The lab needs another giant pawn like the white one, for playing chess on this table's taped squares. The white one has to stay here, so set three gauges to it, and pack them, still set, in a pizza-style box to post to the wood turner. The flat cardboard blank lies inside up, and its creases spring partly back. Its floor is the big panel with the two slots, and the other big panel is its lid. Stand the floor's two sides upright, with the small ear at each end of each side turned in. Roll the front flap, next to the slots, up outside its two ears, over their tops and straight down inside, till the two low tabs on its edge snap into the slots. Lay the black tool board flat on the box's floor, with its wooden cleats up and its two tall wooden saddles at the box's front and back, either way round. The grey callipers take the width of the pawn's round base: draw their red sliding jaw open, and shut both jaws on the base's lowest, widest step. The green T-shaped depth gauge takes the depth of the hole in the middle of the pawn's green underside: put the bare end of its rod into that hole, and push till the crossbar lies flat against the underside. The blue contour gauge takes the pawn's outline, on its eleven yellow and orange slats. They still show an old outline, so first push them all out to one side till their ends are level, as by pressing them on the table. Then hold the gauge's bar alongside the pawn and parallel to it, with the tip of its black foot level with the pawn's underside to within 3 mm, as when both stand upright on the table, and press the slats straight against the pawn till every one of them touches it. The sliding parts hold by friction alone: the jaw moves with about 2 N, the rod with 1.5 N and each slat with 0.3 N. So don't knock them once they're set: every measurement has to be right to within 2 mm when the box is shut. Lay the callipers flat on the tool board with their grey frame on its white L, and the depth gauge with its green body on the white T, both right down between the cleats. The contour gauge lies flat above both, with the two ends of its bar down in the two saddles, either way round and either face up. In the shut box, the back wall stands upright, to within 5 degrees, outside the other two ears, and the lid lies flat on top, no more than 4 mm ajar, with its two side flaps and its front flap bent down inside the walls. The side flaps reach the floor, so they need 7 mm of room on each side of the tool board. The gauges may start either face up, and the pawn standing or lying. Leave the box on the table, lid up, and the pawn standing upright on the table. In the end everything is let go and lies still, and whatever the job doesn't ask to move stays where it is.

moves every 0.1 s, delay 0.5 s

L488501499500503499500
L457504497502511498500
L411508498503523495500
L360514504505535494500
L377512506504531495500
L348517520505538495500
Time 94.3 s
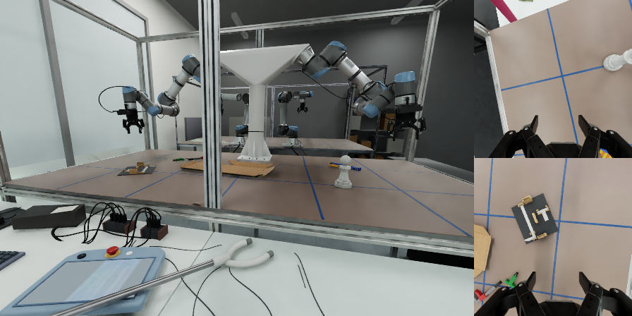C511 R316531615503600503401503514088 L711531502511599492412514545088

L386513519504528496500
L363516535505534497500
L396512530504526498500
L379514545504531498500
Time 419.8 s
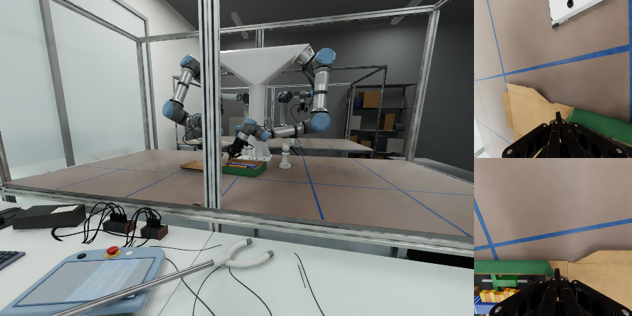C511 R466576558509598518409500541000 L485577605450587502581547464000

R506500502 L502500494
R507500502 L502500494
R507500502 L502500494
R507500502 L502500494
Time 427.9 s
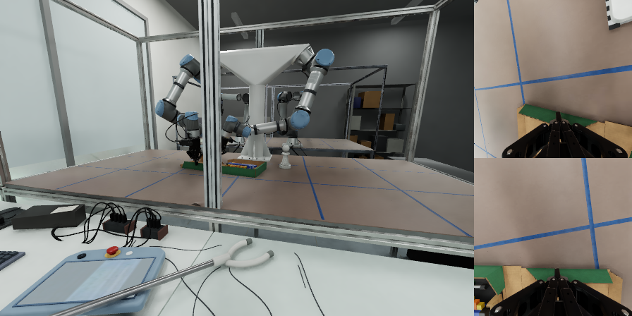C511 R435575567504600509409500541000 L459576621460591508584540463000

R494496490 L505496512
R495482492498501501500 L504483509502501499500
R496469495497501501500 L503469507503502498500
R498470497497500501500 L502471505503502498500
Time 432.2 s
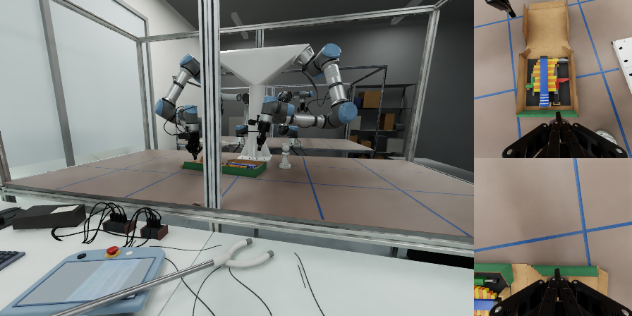C511 R434566565503600507408500540000 L535552567482598501542507590000

L504501495501490498500
L508501491502484497500
L511502487503477496500
L515502483504470496500
L518503480505464495500
L521503478505459495500
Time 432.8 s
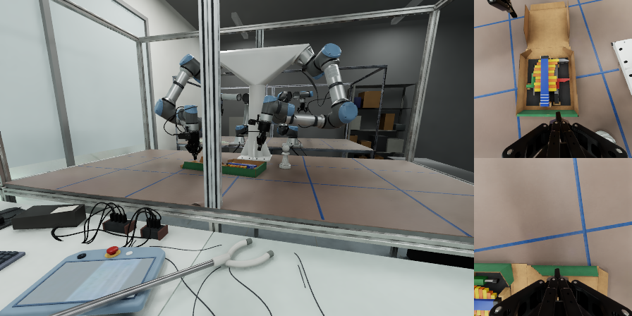C511 R434566565503600507408500540000 L535551567481598501541507591000

L523503476506455494500
L525503474505451494500
L526502473505449494500
L527502473505447493500
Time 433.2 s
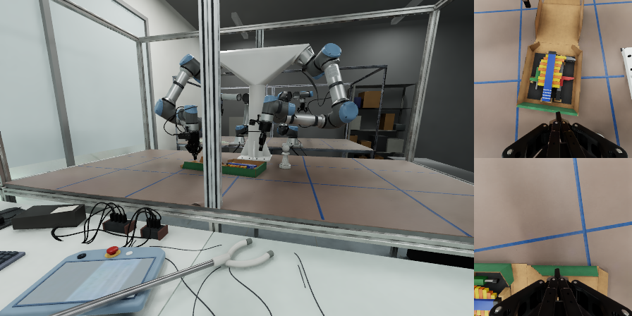C511 R434566565503600507408500540000 L538551564484599500525504597000

L528502473504447494500
L528501474504448494500
L527501475503449494500
L526500477503452494500
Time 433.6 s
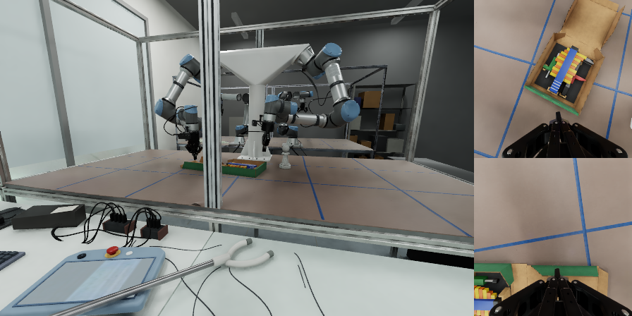C511 R434566565503600507408500540000 L543552559488599500489499599000

L524500479502455495500
L521500481502460495500
L519500484501465496500
L515500487501472497500
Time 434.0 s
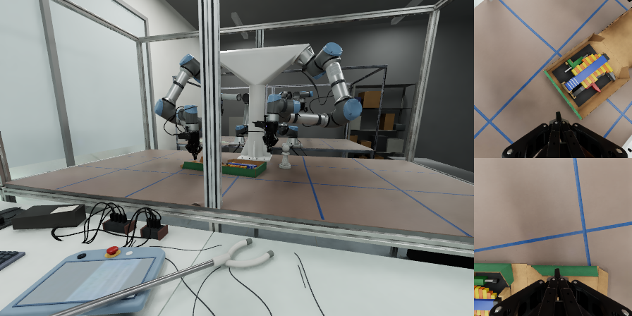C511 R434566565503600507408500540000 L549552552493600500447497585000

L511501491500480497500
L508501494500487498500
L505501496500493499500
L503501498500496499500
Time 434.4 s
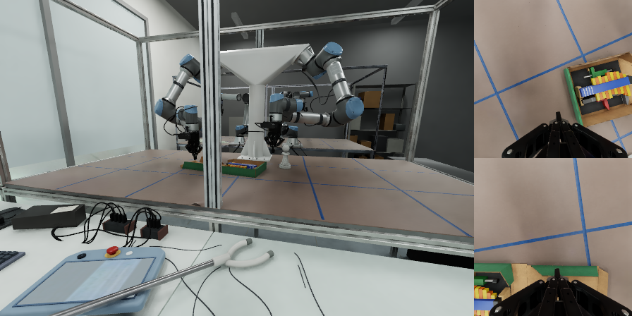C511 R434566565503600507408500540000 L555552547497600500419498559000

L502501499
L502501499
hold
hold
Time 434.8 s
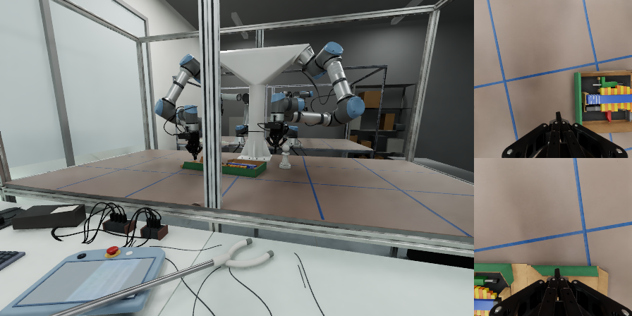C511 R434566565503600507408500540000 L558552545499600500409499542000

hold
hold
hold
hold
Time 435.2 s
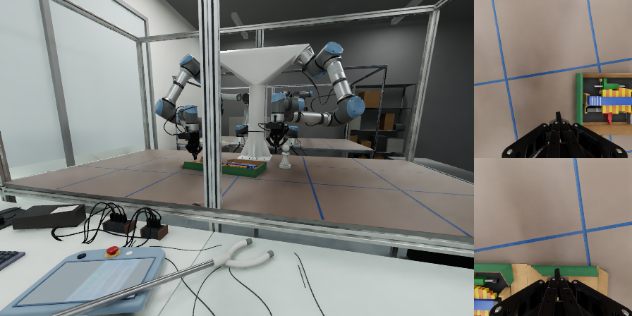C511 R434566565503600507408500540000 L558552545500600500408500540000

R498501501498501499500
R496501501496501497500
R494502503494502494500
R492501505491502491500
R489499508490502488500
R487496512488502486500
R486493516487502484500
R485489522487502483500
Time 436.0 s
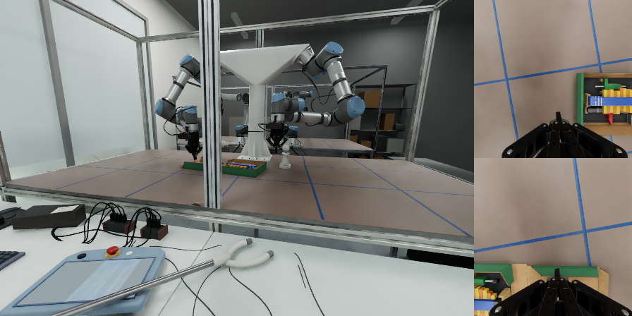C511 R433566565504600505409502541000 L558552544500600500408500540000

R485484527487501482500
R484480532487501481500
R484476536488500481500
R485473540488500481500
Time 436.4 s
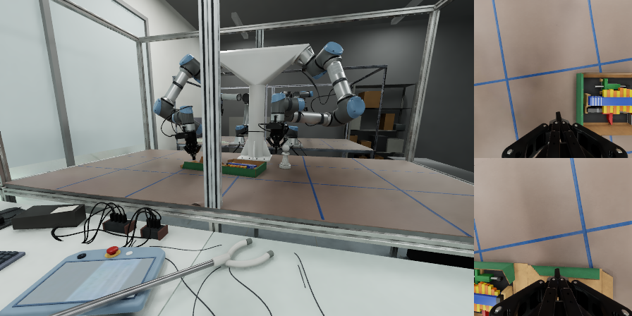C511 R431566566513599497410513541000 L558552544500600500408500540000

R486471541490500483500
R487471541491499484500
R489473538493499486500
R490477532494499489500
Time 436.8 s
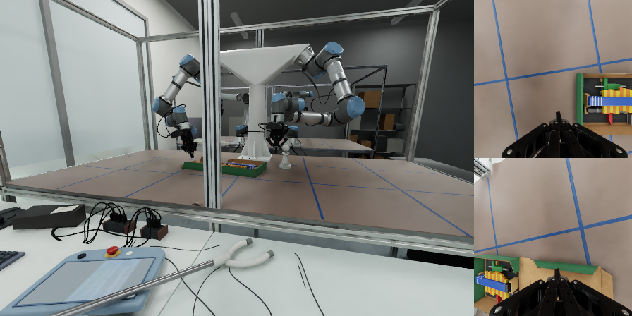C511 R427563572528595487414531540000 L558552544500600500408500540000

R493483524496499492500
R495488516497500495500
R497493509498500497500
R498496505
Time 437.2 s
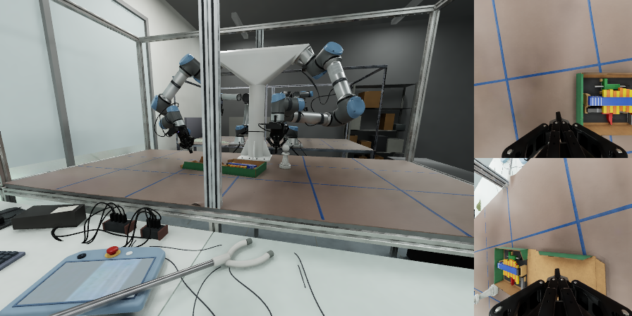C511 R424557582542588479419547537000 L558552544500600500408500540000

R499497502
R499498501
hold
hold
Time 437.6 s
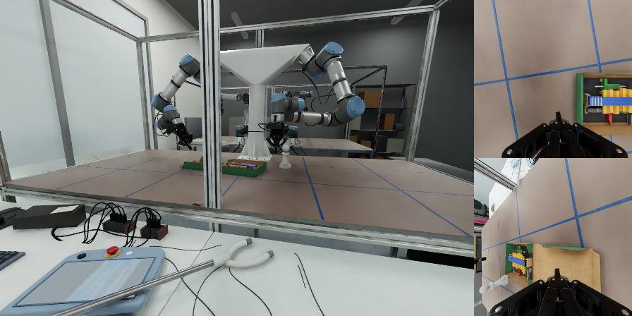C511 R422553588548584476423554534000 L558552544500600500408500540000

R499502502
R498508507499500497500
R495516515498499495500
R492525525497499492500
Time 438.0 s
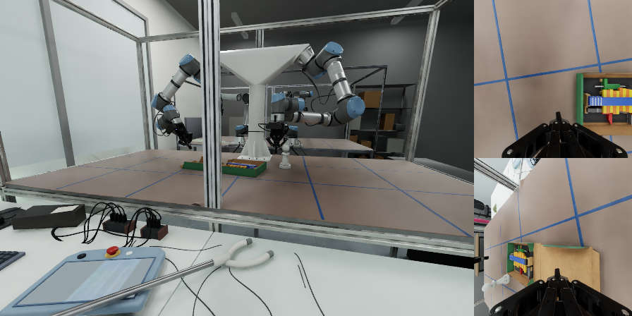C511 R422552589549583475424555534000 L558552544500600500408500540000

R488531535496498489500
R486532543496498487500
R484530548497498487500
R484525547497499488500
R486518539498499490500
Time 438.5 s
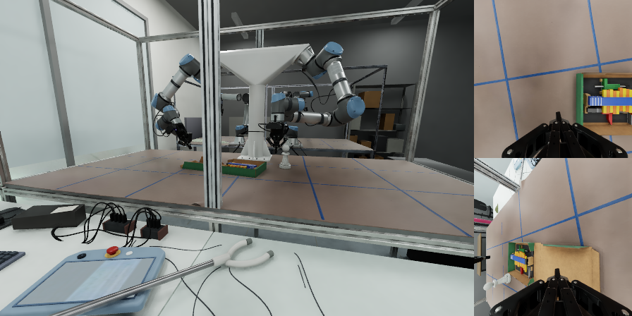C511 R421553590551582474425557533000 L558552544500600500408500540000

R490512527499500493500
R494507517500500496500
R497505509
R498503505
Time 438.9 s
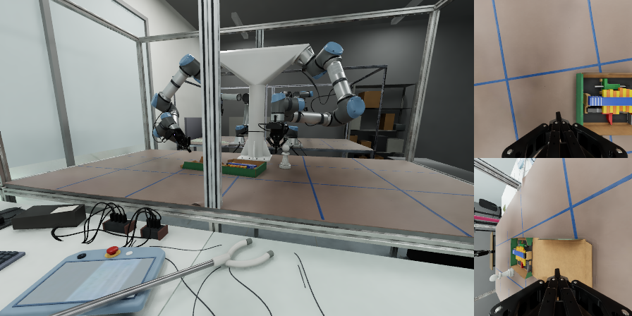C511 R418560599559576472430565530000 L558552544500600500408500540000

R499503503
R499503502
R500502502
R500502501
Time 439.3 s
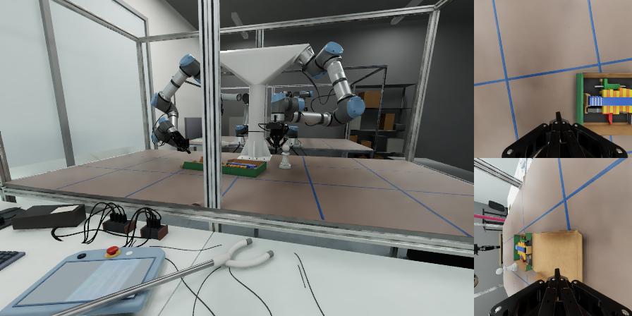C511 R415563606564571471435570528000 L558552544500600500408500540000

hold
hold
hold
hold
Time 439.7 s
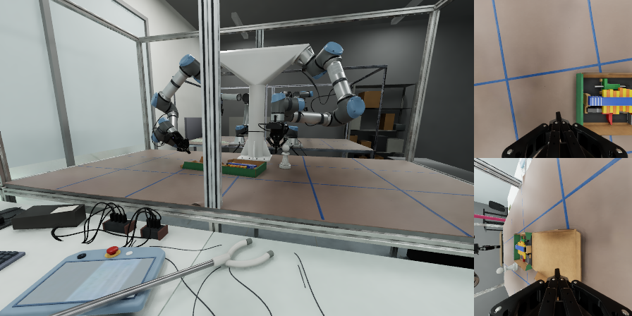C511 R415563607565571472435571529000 L558552544500600500408500540000

hold
R501504499499500500540
R501509499499500500540
R502513499499500500540
R503516499499499499540
R503518498500499499540
R503518498500499499540
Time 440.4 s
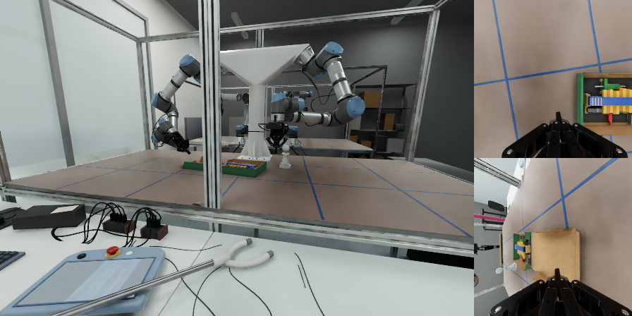C511 R415564607565571472435570529000 L558552544500600500408500540000

R503519498500500500540
R504518499500500500540
R503514499500500500540
R503513499500500500529
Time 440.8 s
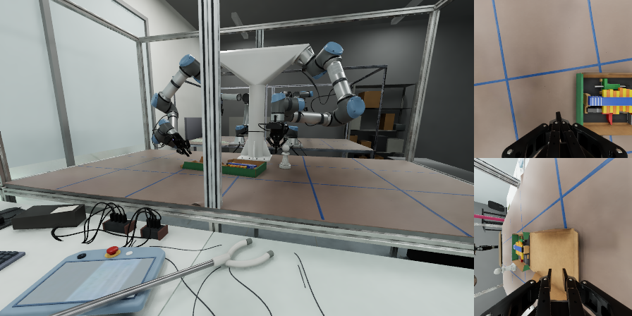C511 R415567607564571471435571529033 L558552544500600500408500540000

R503512499500500500514
R503509499499500500508
R503509499499500500505
R503508499
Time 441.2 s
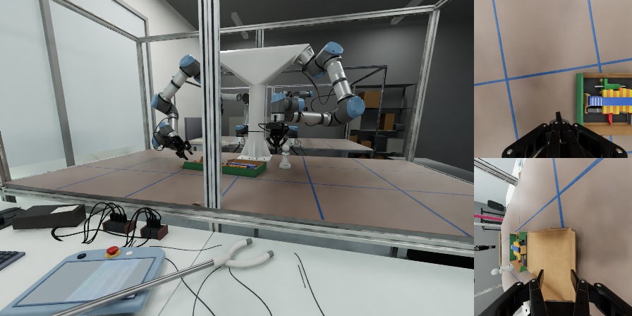C511 R415571607565571472435571529067 L558552544500600500408500540000

R502507499
R504505498
R506503497
R507502497
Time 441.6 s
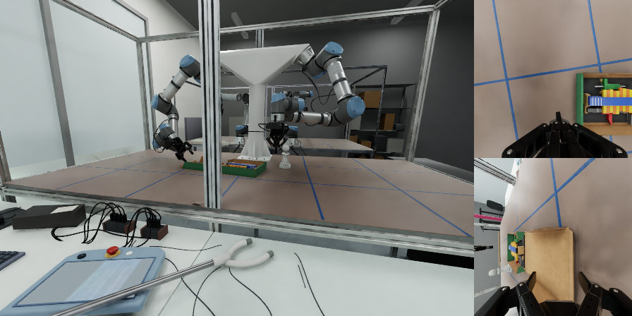C511 R416574607564571472435570529087 L558552544500600500408500540000

R507501497
R507501497
R507500497
R507500497
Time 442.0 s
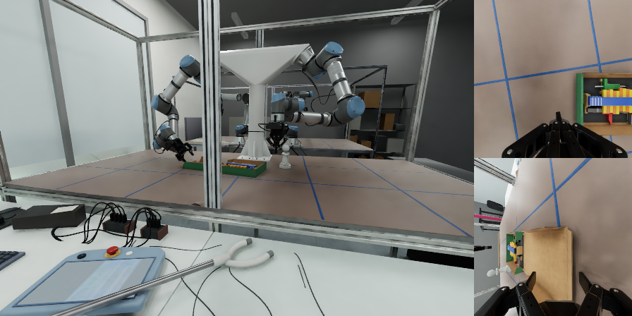C511 R416576607564571471435570528088 L558552544500600500408500540000

R507499497
R507498497
R506498497
R506498498
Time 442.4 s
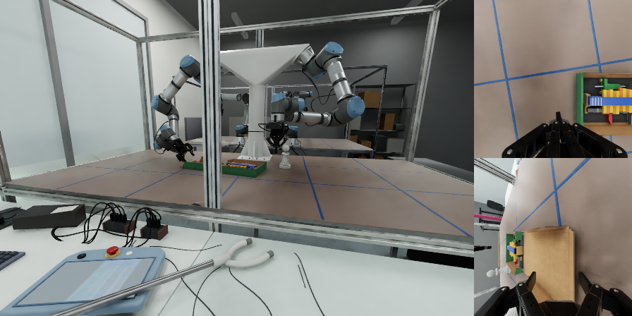C511 R417577606564571471435570528088 L558552544500600500408500540000

R505499498
R506499498
R506499497
R506499497
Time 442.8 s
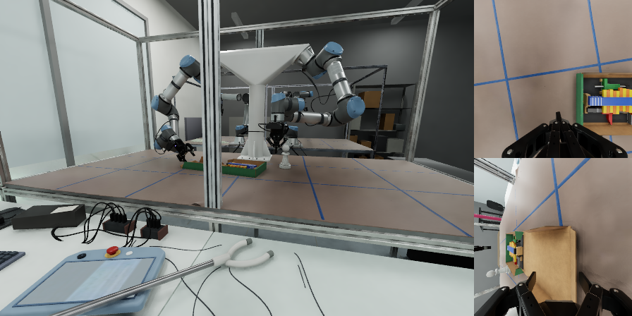C511 R419577606564571471435570528088 L558552544500600500408500540000

R506499497
R506499497
R506498498
R505498498
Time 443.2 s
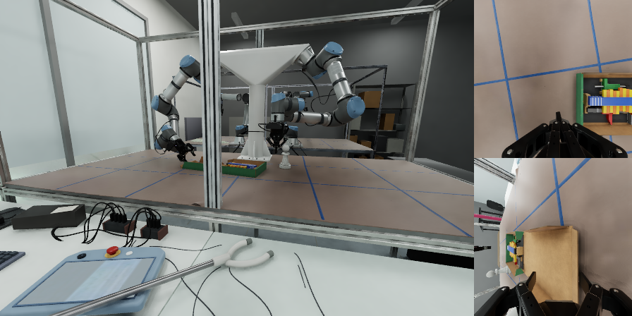C511 R419577605564571471435570528088 L558552544500600500408500540000

R505498498
R504498498
R503498499
R503499499
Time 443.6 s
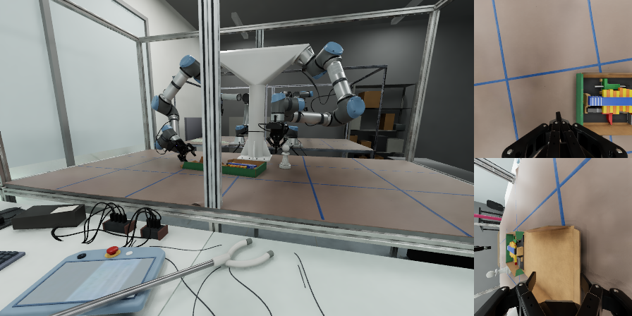C511 R420577605564571471435570528088 L558552544500600500408500540000

R502499499
R502499499
hold
hold
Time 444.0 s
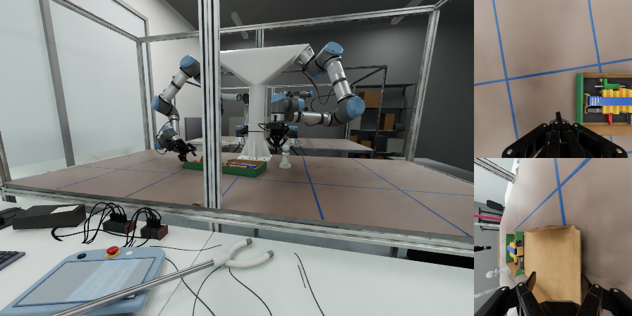C511 R421577605564571471435570528088 L558552544500600500408500540000

hold
hold
R503497499
R507494497
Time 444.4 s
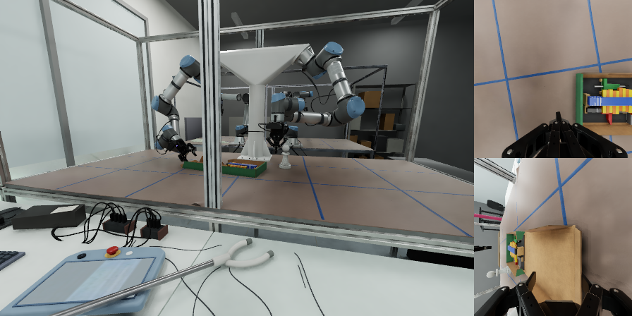C511 R422577604564571471435571528088 L558552544500600500408500540000

R510491496
R512489495
R511484495
R510480495
R509476495
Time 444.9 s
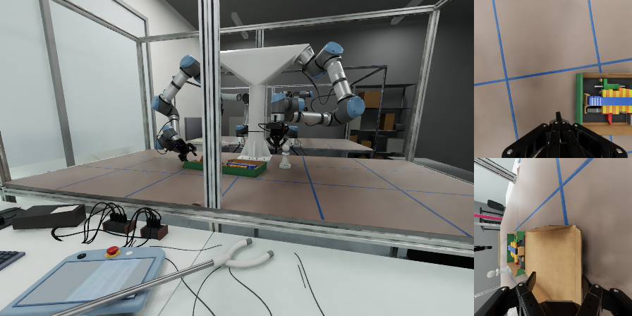C511 R422576604565571471435571528088 L558552544500600500408500540000

R508473495
R510468495
R511464494
R517454492
